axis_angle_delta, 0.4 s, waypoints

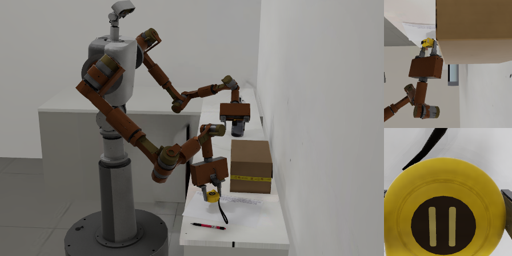R 515 -316 51, 13 -17 -98, -80 -60 -1, 61. L 602 131 194, 0 -87 -50, 100 0 1, 84. Base. Head -10 50. Camera 576 -1908 934, -9 94 -34, 100 9 0

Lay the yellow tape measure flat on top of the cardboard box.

right position: 8.6 3.9 11.9; rotation: 0.10 -0.70 0.70 6.9; gripper: 5.0
left position: 0.0 0.0 0.0
base: 0.0 0.0 0.0
head: 0.1 -0.1
